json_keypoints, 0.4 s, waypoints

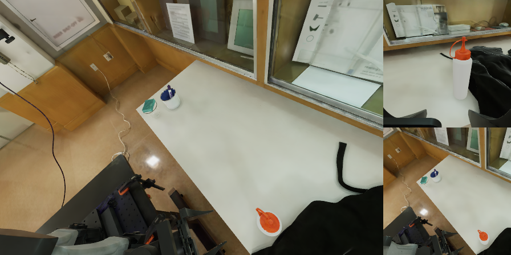R 332 -258 113, 92 -34 -21, -35 -93 -3, 74. Camera 409 -328 617, 17 60 -79, 70 -64 -33
{"arm": {"points": [222.2, -216.9, 138.4, 348.9, -213.7, 115.0, 315.6, -301.6, 111.8]}}

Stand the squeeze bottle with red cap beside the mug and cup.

{"arm": {"points": [221.0, -252.7, 118.2, 348.1, -256.1, 97.5, 311.1, -342.5, 97.5]}}
